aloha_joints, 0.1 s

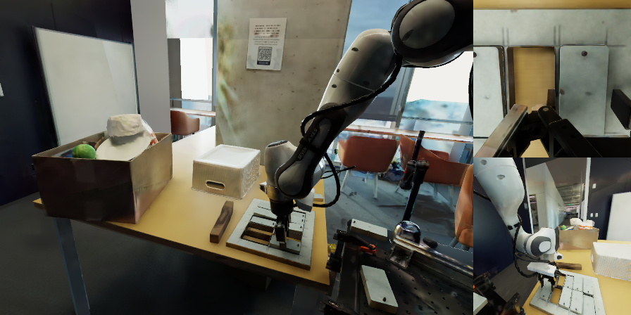R joints -15 47 0 -113 -10 151 -15, 518 -141 43, -18 -3 -98, -18 98 0, 61. Camera 352 525 559, 46 -83 -32, -86 -50 5
[-0.259, 0.815, 0.008, -1.972, -0.173, 2.629, -0.268, 0.69]

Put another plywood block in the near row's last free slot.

[-0.238, 0.642, 0.018, -2.094, -0.134, 2.574, -0.192, 0.69]
